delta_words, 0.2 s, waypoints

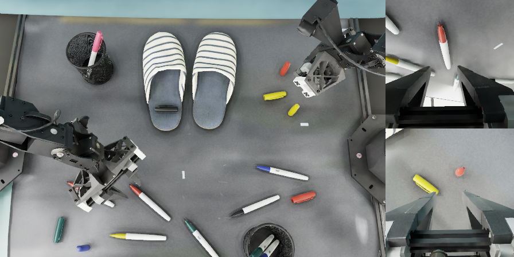R 234 676 337, -35 89 30, 66 0 75, 31. L -136 714 80, 38 89 -26, 71 -11 69, 31. Camera 784, -1 96 28, 100 1 0

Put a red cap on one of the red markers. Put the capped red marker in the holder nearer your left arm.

R left 2 down 2 away 9 cw 1 open 1 L left 1 down 4 away 1 tipnear 1 ccw 2 tipleft 3 open 1
